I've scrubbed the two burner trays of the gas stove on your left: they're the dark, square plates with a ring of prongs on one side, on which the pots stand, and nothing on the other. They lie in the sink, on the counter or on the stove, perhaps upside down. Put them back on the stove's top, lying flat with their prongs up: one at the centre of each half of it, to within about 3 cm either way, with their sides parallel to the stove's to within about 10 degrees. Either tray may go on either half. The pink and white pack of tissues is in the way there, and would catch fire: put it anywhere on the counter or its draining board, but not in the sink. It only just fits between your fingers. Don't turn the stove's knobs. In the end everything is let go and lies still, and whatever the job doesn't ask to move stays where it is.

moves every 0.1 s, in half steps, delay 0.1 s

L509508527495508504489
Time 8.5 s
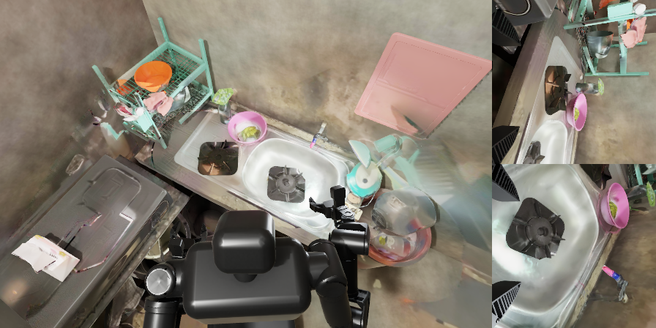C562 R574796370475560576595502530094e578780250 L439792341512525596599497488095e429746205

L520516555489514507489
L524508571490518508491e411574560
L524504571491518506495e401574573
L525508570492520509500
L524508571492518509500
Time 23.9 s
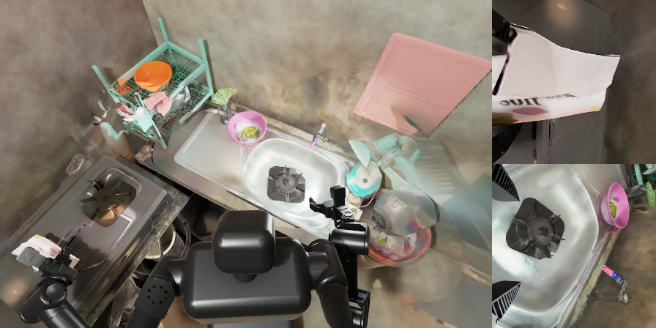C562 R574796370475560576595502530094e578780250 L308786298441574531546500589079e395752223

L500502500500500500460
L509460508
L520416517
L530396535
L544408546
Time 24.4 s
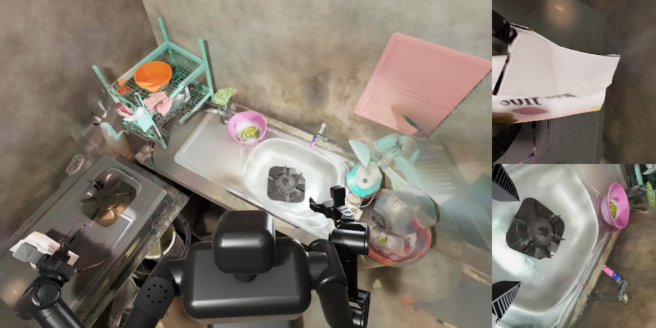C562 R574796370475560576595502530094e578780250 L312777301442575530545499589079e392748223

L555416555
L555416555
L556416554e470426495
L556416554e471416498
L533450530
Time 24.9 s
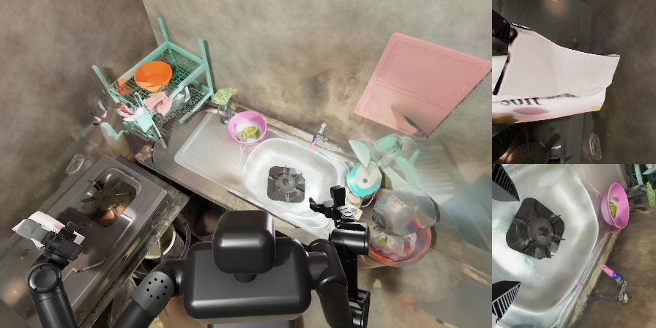C562 R574796370475560576595502530094e578780250 L326756314442575531545498589079e385737224

L510482511
L498496499
L498494499
L498494499
hold
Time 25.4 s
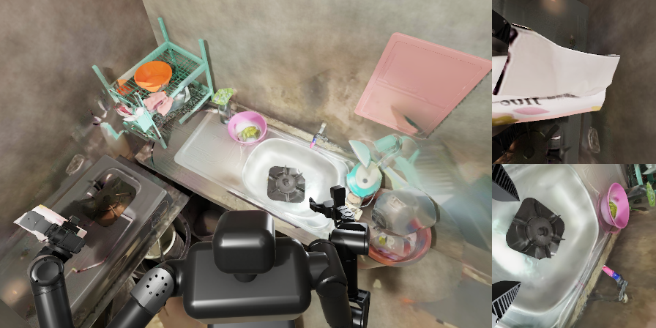C562 R574796370475560576595502530094e578780250 L329752317441575531546500589079e383731224

hold
hold
L502502508e498500503
L511506532502506497490e489500514
L525510565504512493490e475498529
L537514596507516493490e464494546
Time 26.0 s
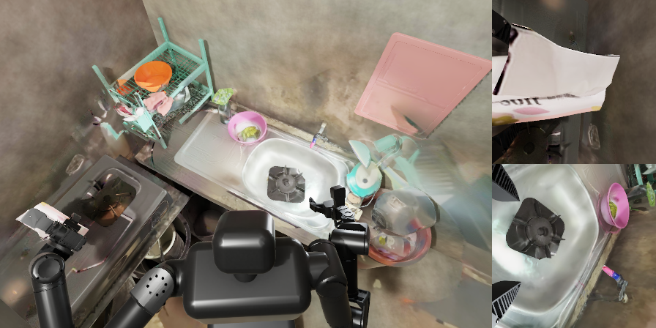C562 R574796370475560576595502530094e578780250 L330752321443575533548498588079e381731227

L553520620508522491490e456492560
L572526639507526488490e451488575
L587528648506528487490e449482591
L605532654503528488490e451476606
L619536654502530489490e456472616
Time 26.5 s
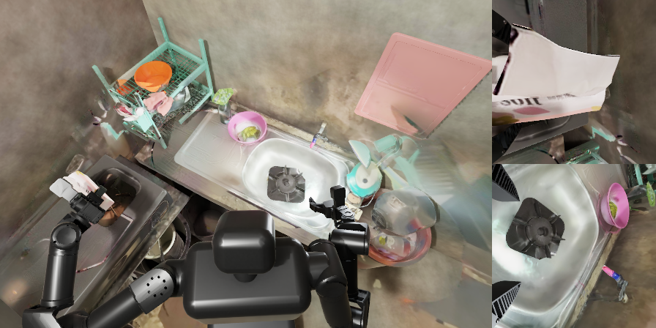C562 R574796370475560576595502530094e578780250 L348758355459577548564487576079e370727245

L631540645501532491490e466468623
L640542631499530494490e476462626
L644546620499530497490e488458629
L643550603497530501490e503454629
L634558583495526504490e514454626
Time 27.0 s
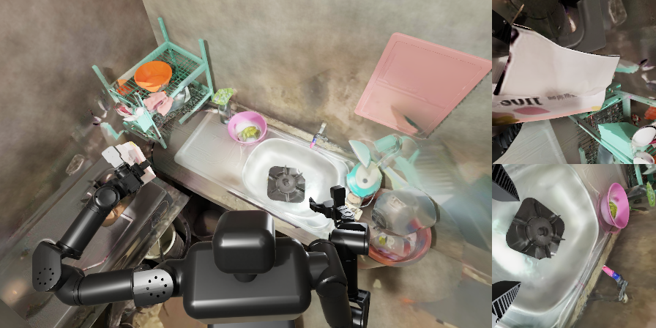C562 R574796370475560576595502530094e578780250 L384768390478579558581482555079e364717276

L624560570497526508490e527452620
L608552557500524512490e535448611
L594546549502522513490e543450602
L579544540500520514490e549454592
L563538532502518515490e549458580
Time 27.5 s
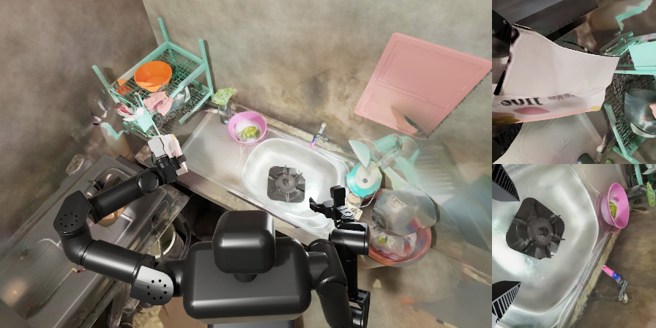C562 R574796370475560576595502530094e578780250 L414782406486578560593489536079e371706305

L549530528505516515490e549464566
L536524522503514514490e545468553
L523516519504510512490e539474540
L514508516504506509490e530482528
L505504510503504507490e517488515
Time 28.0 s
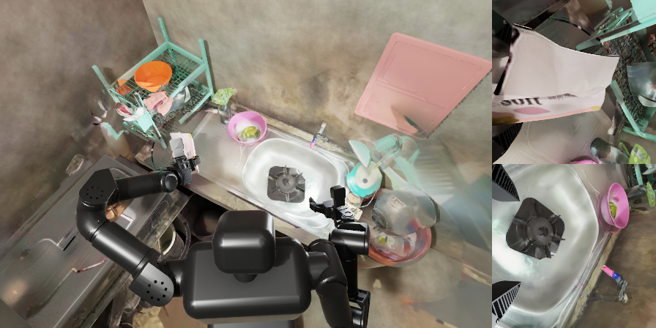C562 R574796370475560576595502530094e578780250 L426789411485575564597499524079e382698320

L499498509e506494506
L496496507
L499494506
L499494506
L497494505
L497496505
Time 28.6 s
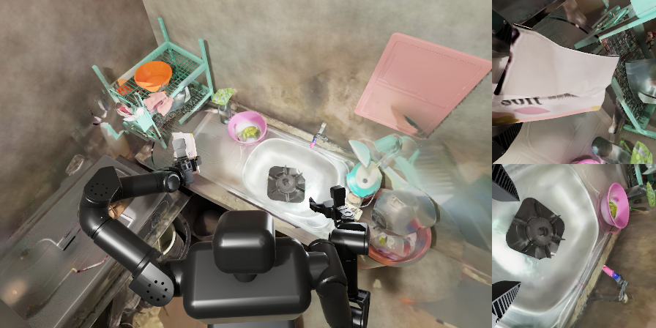C562 R574796370475560576595502530094e578780250 L426789412484574565597500523079e385697322

hold
hold
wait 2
L517520515
L530540531
L541554532
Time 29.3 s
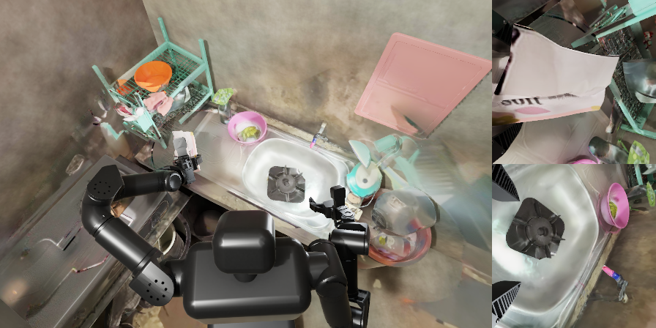C562 R574796370475560576595502530094e578780250 L428791414484574566597500523079e387698324

L527540521
L527540521
L530548531
L538556533
L524540522
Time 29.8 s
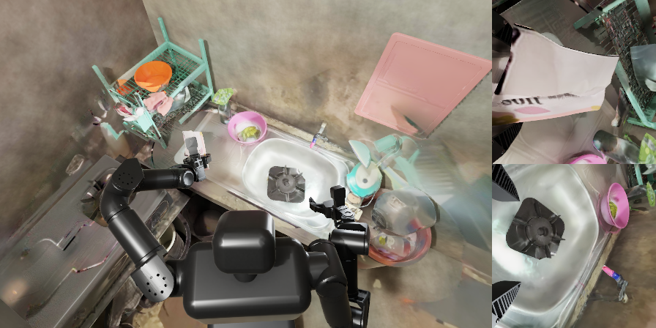C562 R574796370475560576595502530094e578780250 L436802422484574566597500523079e397705334

L515546514
L510564511
L513578506
L506554501
L503522499498500499516
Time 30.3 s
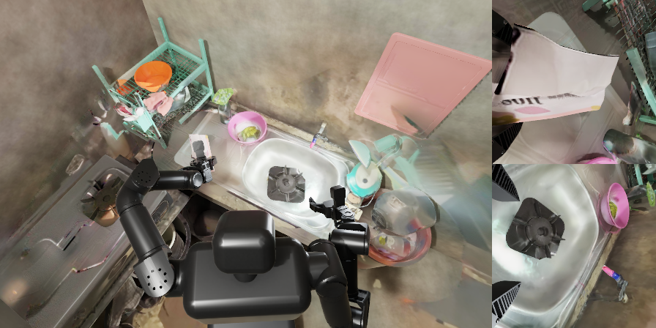C562 R574796370475560576595502530094e578780250 L440816426484574565597500523079e404714340

L499502502500500500516
L499502497500500500514
L500504496498500499507
L499506494
L499506494
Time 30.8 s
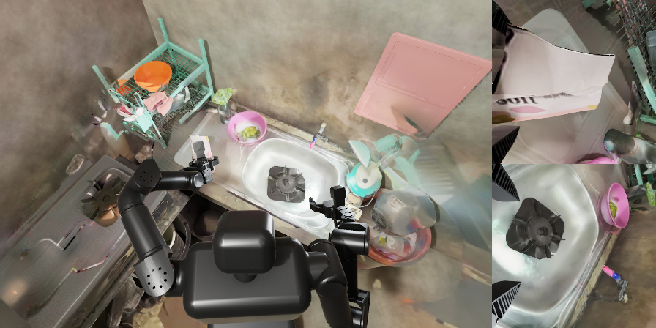C562 R574796370475560576595502530094e578780250 L441817427485574566597500523094e405715340

L499504497
L499504497
L507468466
L513432437
L518402448503502499490
L515394465503502499490
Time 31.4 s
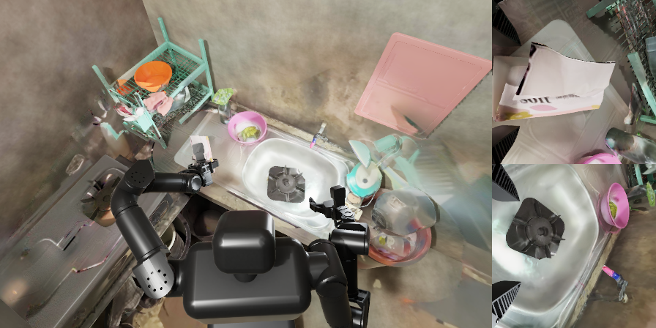C562 R574796370475560576595502530094e578780250 L442806417484574565597500523093e400709337

L508432486500500500491
L507474497500500500495
hold
hold
hold
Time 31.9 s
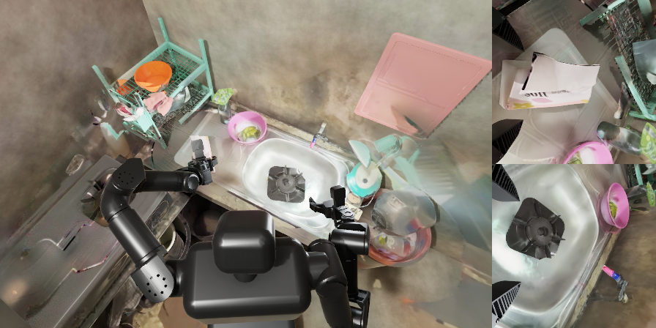C562 R574796371475560576595502530094e578780250 L443798415484574565597500523084e397702334

hold
R498500503e499500502
R494504513e501502506
R487508525503500502500e501504510
R481512535507500504500e500506514
R474514545507502504500e502506520
R469516554507502504500e504508528
R462516561509502505500e505510534
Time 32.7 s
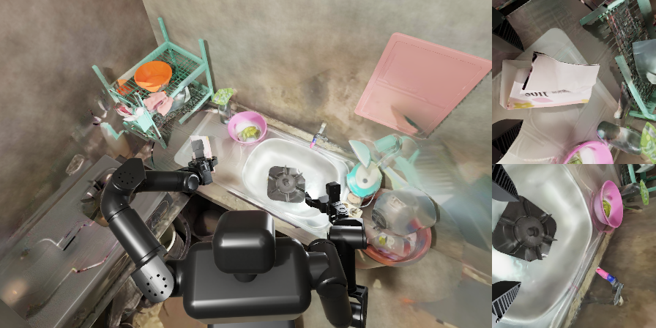C562 R570798379474556579596503529094e578782254 L443798415484574565597500523084e397702334

R457522565509504508500e504510535
R454524566508508510500e504510540
R454528566505510510500e504508543
R457530565504512509500e505508548
R460534560502516508500e505506548
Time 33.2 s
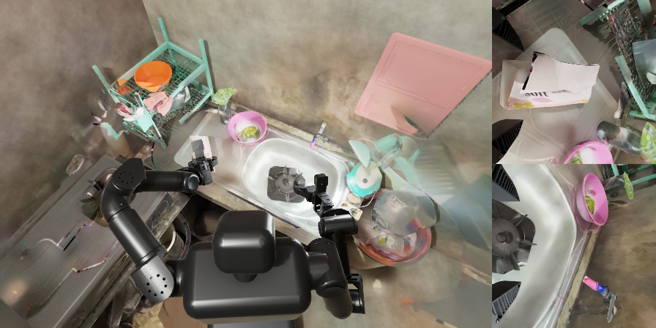C562 R560804396477548585597509521094e579784263 L443798415484574565597500523084e397702334

R464540555499518509500e505504548
R469550547495520509500e504504550
R479558538490524508500e504502550
R488564530487526506500e505500548
R499568521485526502500e505498545
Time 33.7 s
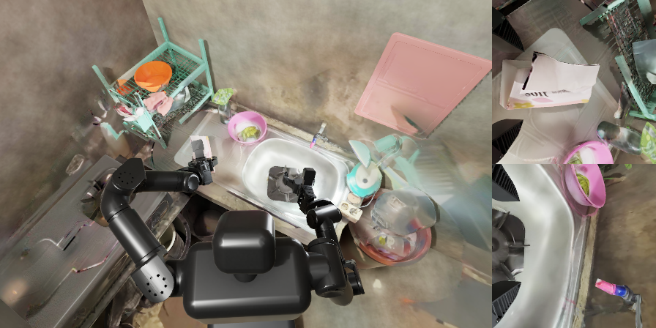C562 R553815408491550586599517500094e580785275 L443798415484574565597500523084e397702334

R505572510482528498500e504498543
R514574500480528497500e504496540
R520572491479526496500e505494538
R528568485478528494500e505494534
R532560480479526492500e504494531
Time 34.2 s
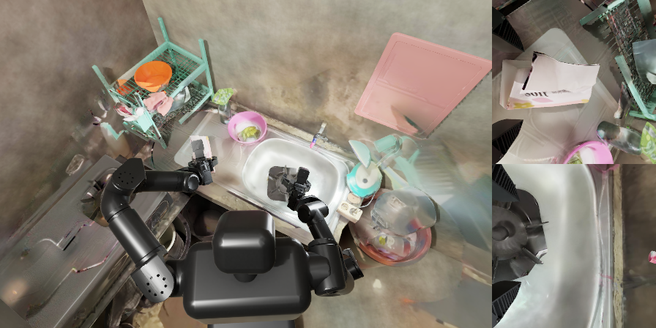C562 R557833409514564575595513471094e581784285 L443798415484574565597500523084e397702334

R531554477482522491500e505494526
R531544477484520492500e503494521
R525536478485516493500e503496518
R522524483490512494500e503496514
R514514490495506497500e503498507
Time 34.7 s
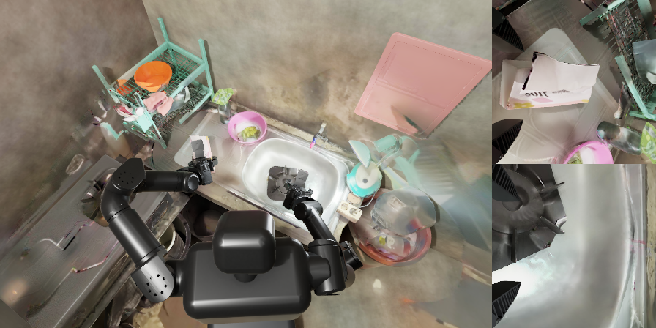C562 R565845403532573560588501453094e582783291 L443798415484574565597500523084e397702334

R505504496e501498503
hold
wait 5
R498520503501500498490
R497538508501500498490
R496560507497498501491
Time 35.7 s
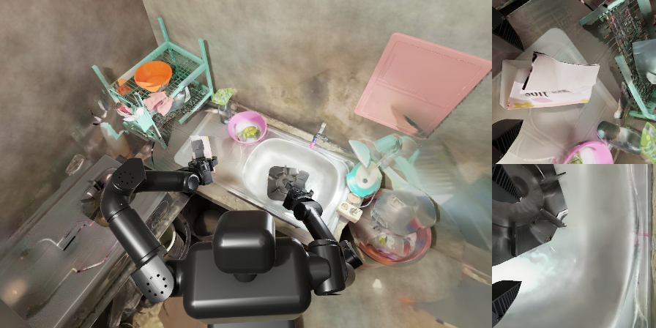C562 R566848402534573559587499451091e582783292 L443798415484574565597500523084e397702334

R499566509497500501495
R502542504498500499460
R497516501500500500460
R499500502502500501460
R497500501500500500460
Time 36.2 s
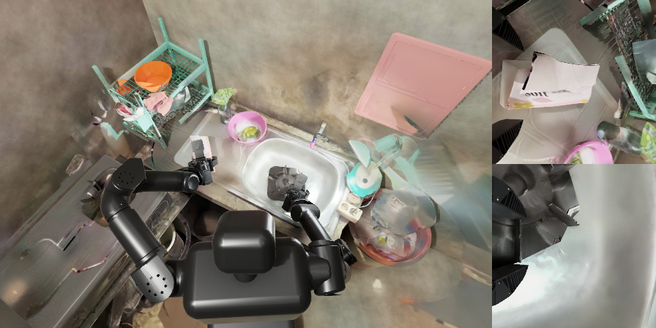C562 R566858404534573559587499451058e578784294 L443798415484574565597500523084e397702334

R497502501500500500460
R498502499500500500460
R498500499500500500460
R497470501 L511486497500510500500
R498442499 L521472497501522498500
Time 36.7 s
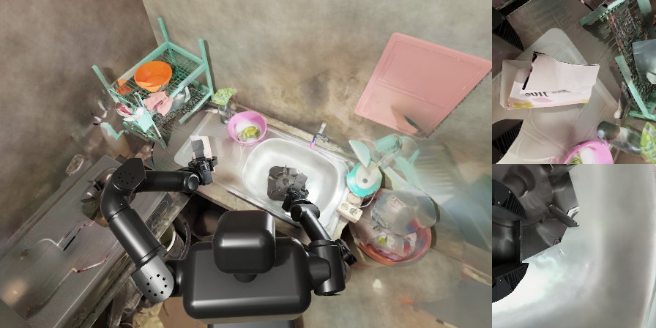C562 R566858403534574558587499451055e578784294 L444798415485574565598500522084e397702334

R502418508 L525462497503524499500
R503436514 L513474498502514501500
R500438512 L518476497500516500500
R500430504 L522472495500522500500
R503412511 L524462496501524498500
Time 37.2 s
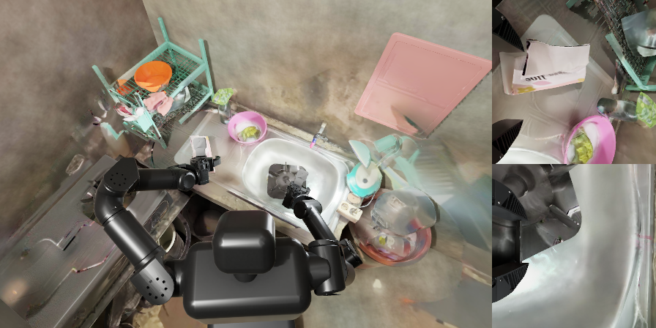C562 R565844402534575557587498451055e582782293 L450790414498574568600500504084e394696331

R503436511 L514474497500516500500
R492440514504494500490 L513474498502514501500
R479432511502490501490 L524470496500522500500
R475414517504488500490 L525464497501524498500
R485438517507492500490 L512474500503514499500
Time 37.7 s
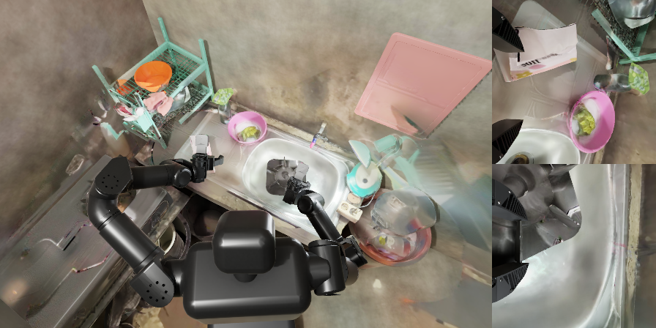C562 R562829402530575559590498456055e586780295 L456783413511573567599499484084e393691327

R462442519506482501490 L518466497502520501500
R432434519502468501490 L536454492500534500500
R413420526504462500490 L539438498503538499500
R416422526507462500490 L535438500504536500500
R426434520504466500490 L520460503503520499500
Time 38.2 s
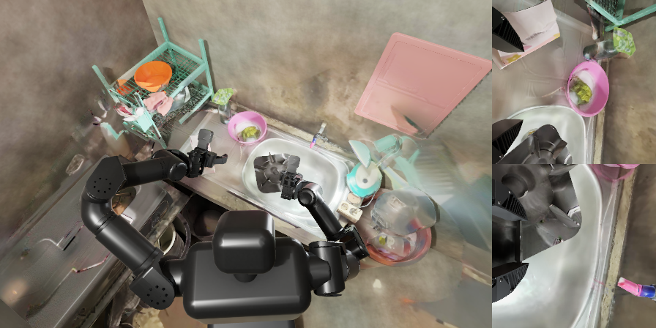C562 R547815406515575565598499479055e588777301 L464772411529573562591499458084e392685323

R436442519503470502490 L502484504
R443448519504474500490
R445448517504476500490
R441448515503474502490
R441450515503474502490
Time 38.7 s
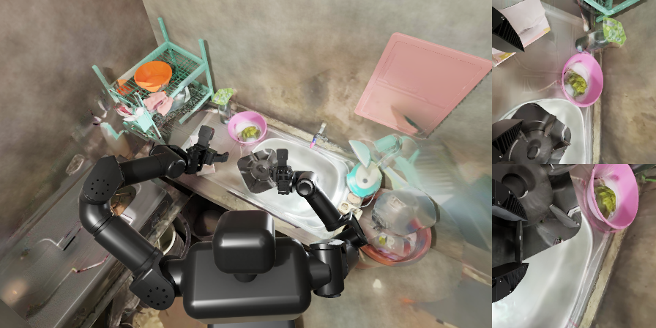C562 R531804409497574567600499505055e587772312 L466769411533572561588500453084e392683322

R443450516502476501490
R440450517502474501490
R440448517503474502490
R441450515503476502490
R441450515503474502490
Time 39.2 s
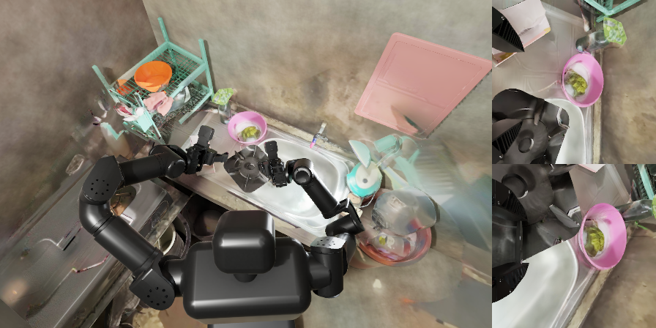C562 R516794411481574564596500528055e584767322 L466769411533572561588500453084e392683322

R444452515502476501490
R467466512502486501490
R471472508503488502490
R474474508502488501490
R470470507502488501490
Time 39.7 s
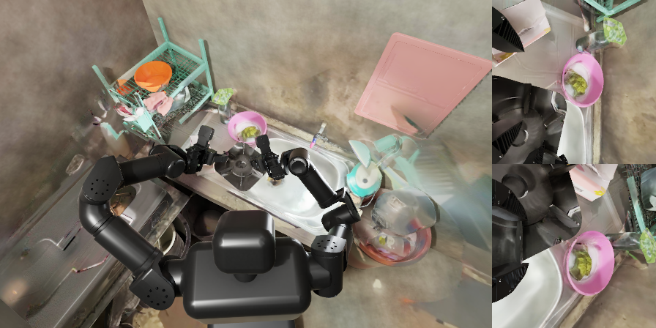C562 R506787413471574561590500544055e580761330 L465769412533572561588500453084e392683322

R476474509502492501490e505470522
R480480506502494501490e510470518
R488482509502494501490
R489482507
R491482506502496501490
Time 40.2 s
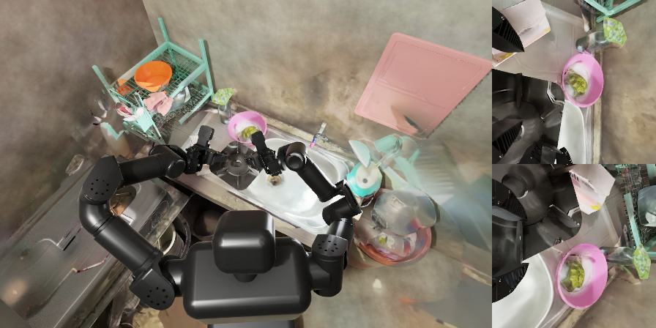C562 R501784414466574558586500550055e580755334 L465769412533572561588500453084e392683322

R486484503502494501490
R488484504
R490484505503496502490e509480508
R493488503e512482507
R500488504
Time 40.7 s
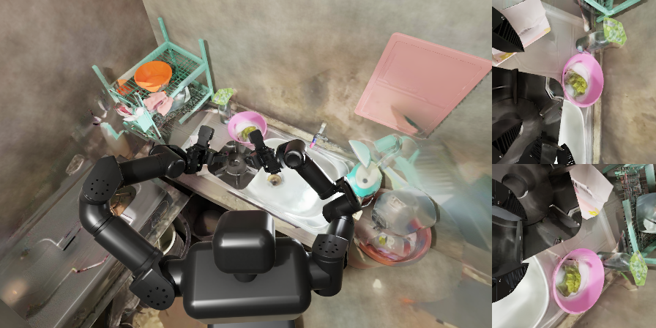C562 R499782414464574557584500554055e580753336 L465769412533572561588500453084e392683322

R498490503
R498488503
R498488503
R498488503
R498490503
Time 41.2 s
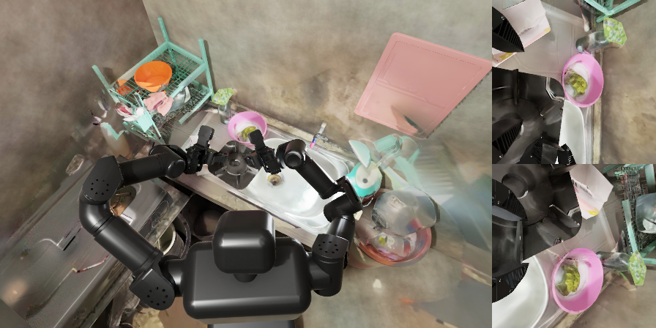C562 R499782414464573557584500554055e581752336 L465769412533572561588500453084e392683322

R499494502
hold
hold
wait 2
L503520502
L502536504500498500500
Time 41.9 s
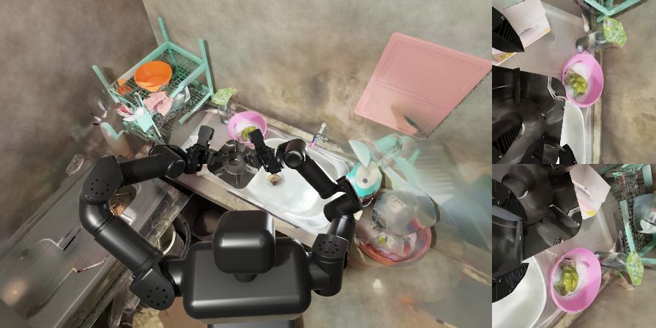C562 R498781415463573558584500554055e581752336 L466769412533572562588500453084e392683322

L502542501
L502534501
L503528502
L503524502499498502500
L502520501
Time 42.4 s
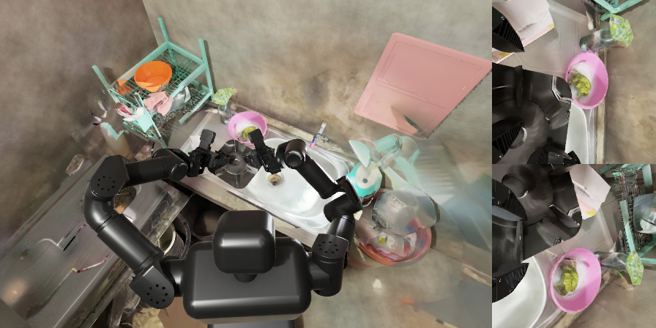C562 R498781415463573558584500554055e581752336 L466777412532572562589500454084e393686325

L502516501
L502516501
L502518501
L502514501
L500508500502498501460
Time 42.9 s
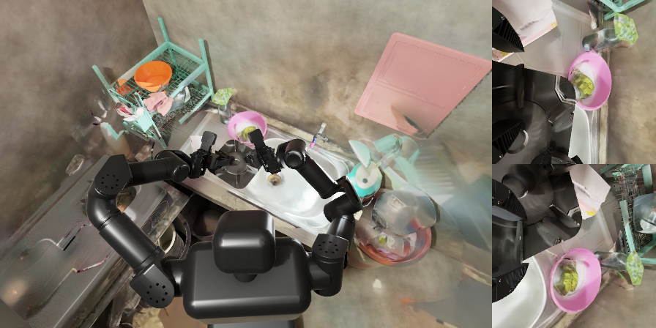C562 R498781415463573558584500554055e581752336 L466781413531572561589499455084e394688327

L502504501502500501460
L504504498500502500460
L501504498499500502460
L499504497499500502460
L499504497500500500460
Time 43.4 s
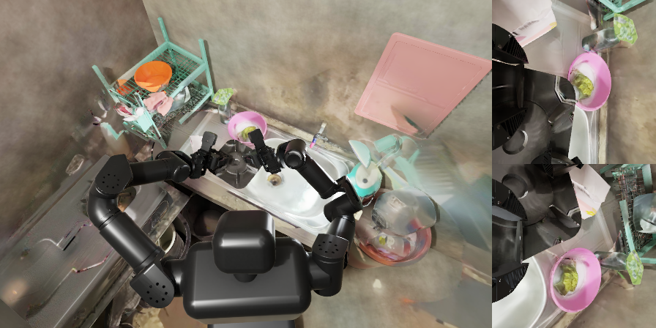C562 R498781415463573558584500554055e581752336 L467780413531572562589500455058e394688327

L499504497500500500460
hold
hold
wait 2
R500500500500500500529
R500500500500500500529
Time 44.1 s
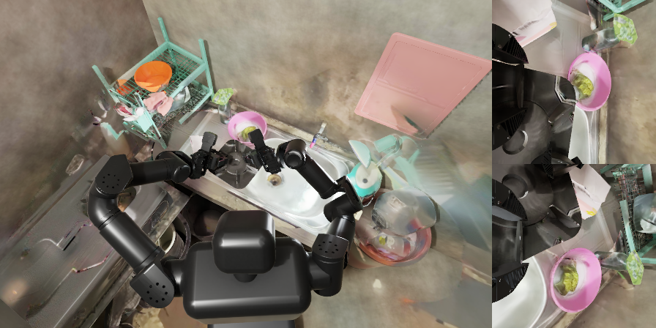C562 R498781414463573558584500554056e581752336 L467781413531572562589500455058e394689327

R502500501500500500526
R501506498498500499513 L506484509
R501508498 L506484509
R503506499 L505488508
R501504498 L501494506
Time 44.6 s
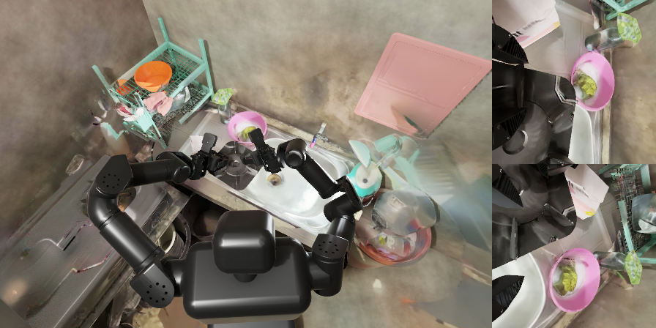C562 R498780415463573558584500554084e581752337 L466782412531573562589500455058e394689327

L500496504
R504474493 L501494503
R508444486 L502492501
R511422490 L500490500
R529430492503502499510 L499488497
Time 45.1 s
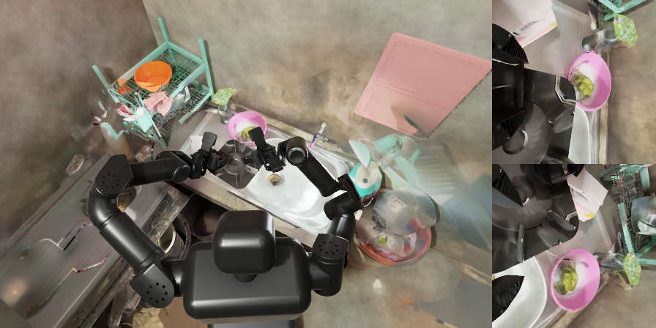C562 R499774412463574557584501554084e582749338 L466780413531572562589500455058e394688327

R545438492503502499510e544456501 L499484497
R551442494503500499509e552450497 L502480497
R532462498 L502488497
R541452495 L477466481
R561430486 L450442462
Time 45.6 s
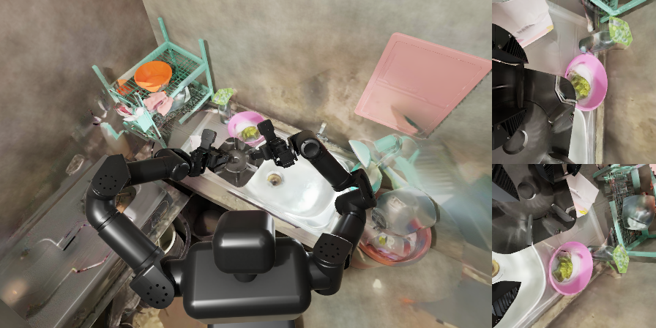C562 R508761410463573557584500554094e590740338 L466776412531572562589500455058e393686324

R571416492 L440422460
R561426493 L442424457
R538454495e533454488 L457444466
R521474501e522466490 L473464479
R508490498 L483480482
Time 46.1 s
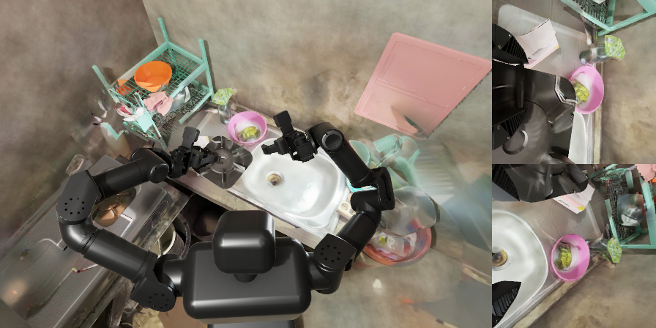C562 R521746407463573558584500554094e599729335 L453759404531572563590500455058e382681308

R506494499 L485486486
R506494499 L489488488
R506494499 L490492489
R506494499e510482495 L492494490
R504494500e511482493 L492496490
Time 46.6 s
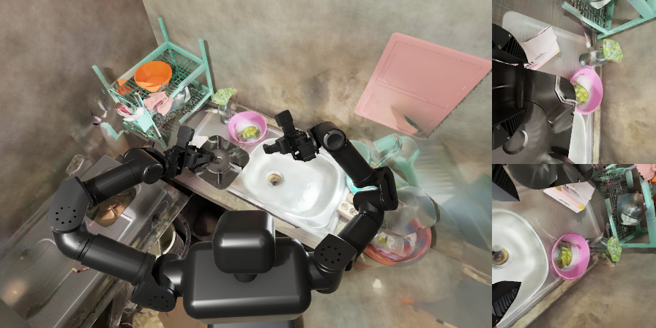C562 R522745407463573557584500554094e601727334 L450755402531572563590500455058e379681303

R506494501 L494496491
R503494499 L494496491
R503496499 L494498491
R503496499 L497502493
L499504494
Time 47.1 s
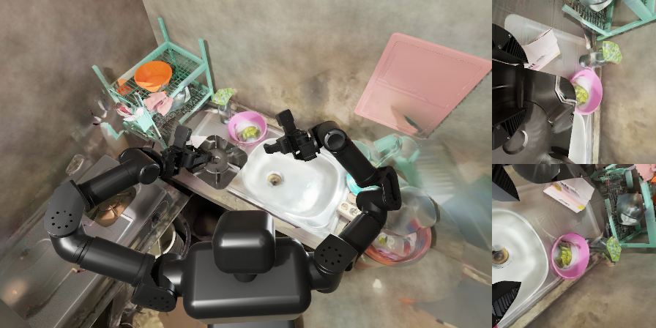C562 R523744407463573558584500554094e602725334 L448753401531572563590500456058e378681301

L500506496
L500506496
L500506496
L500506496
L499504497
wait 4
L499500502e500502500
L494496506500498496490e492512497
L483488513503494492490e480528490
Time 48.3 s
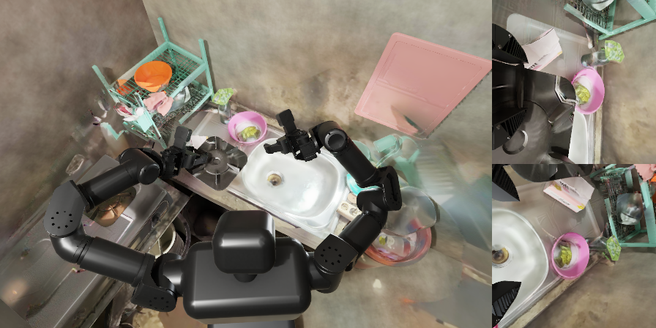C562 R523743407463573558584500554094e602725333 L448754400531572562589500455058e377682301

L468484520506490490490e472546485
L455482524508486486490e465558476
L437482527509482482490e462570467
L412484528509478482490e463580458
L384488524509470482490e464586447
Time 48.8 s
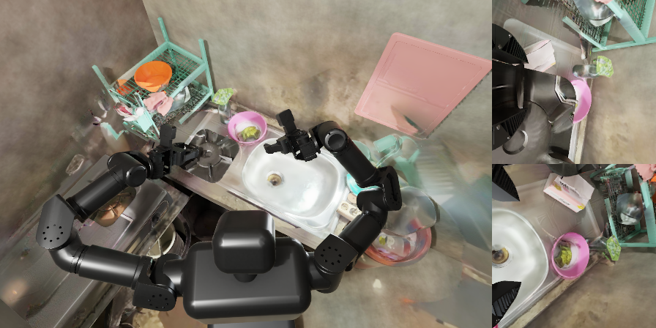C562 R523743407463573558584500554094e602725333 L436750405532565569593491466058e370696294

L357496515507464481490e470590434
L328508500505460484490e476592421
L298522481504452486490e486592409
L275536453502448489490e497586395
L261550418498444492490e509578386
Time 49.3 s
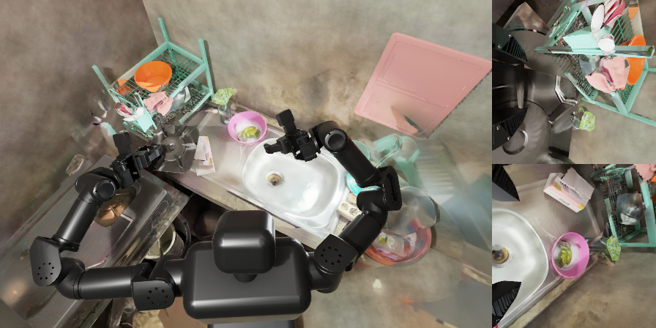C562 R523743407463573558584500554094e602725333 L393753404513558581598479499058e364718275

L254560385494440494490e522568382
L253566347492438497490e534556377
L267568311488438500490e544542376
L284564279485438502490e553528380
L312554261483440504490e560516389
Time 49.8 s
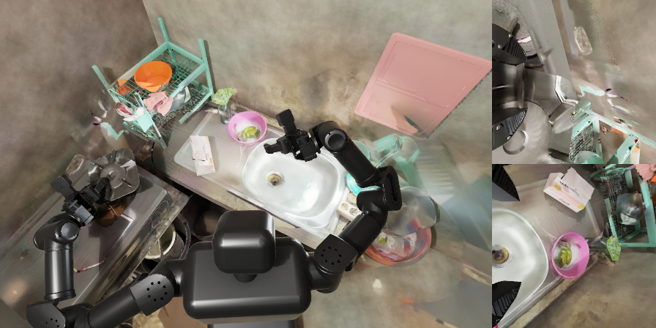C562 R523743407463573558584500554094e602725333 L326772360468565569580479556058e373733242

L341542251482444506490e563506398
L371530248480448506490e565496411
L402516263480454506490e561490425
L429504289484460507490e555488438
L451496324487468506490e547488451
